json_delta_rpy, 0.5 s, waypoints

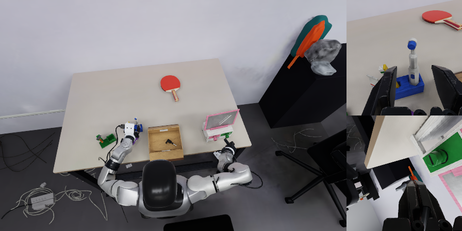R 275 -389 87, 71 -50 -50, 70 57 44, 0. L 396 163 133, 94 -12 -32, -15 -98 -8, 43. Camera -134 -40 1051, 54 -2 -84, -5 -100 -1

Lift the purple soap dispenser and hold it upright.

{"right": {"position": {"x": 0.2, "y": 0.2, "z": 0.1}}, "left": {"position": {"x": 1.6, "y": -8.0, "z": 42.5}, "rotation": {"roll": 30.6, "pitch": -20.1, "yaw": -5.6}}}
